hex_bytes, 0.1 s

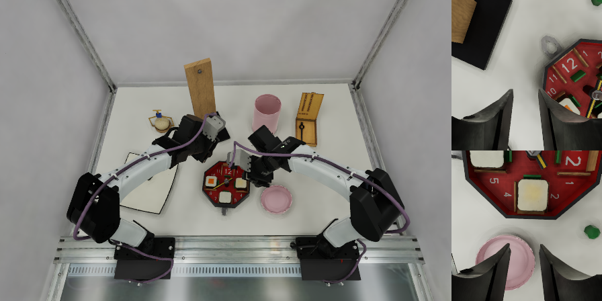R 78 858 368, -47 88 3, 7 1 100, 31. L -93 834 473, 43 75 50, 72 5 -69, 29. Camera 970, -3 87 49, 100 3 0

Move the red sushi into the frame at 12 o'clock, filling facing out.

800800800800800800A1A7E68058237F57F0805AC4
